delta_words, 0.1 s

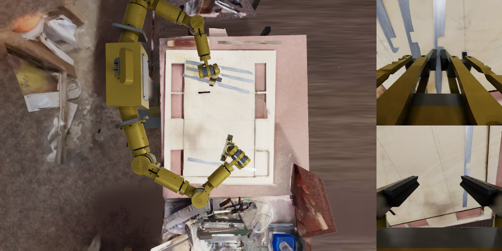R 197 1881 -68, 0 100 1, -30 1 -95, 90. L 125 1991 359, 1 100 0, -26 0 -96, 8. Camera 2025, -2 100 4, 100 2 0

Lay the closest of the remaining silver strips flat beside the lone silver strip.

R right 0 open 1 L up 5 tipaway 0 close 6
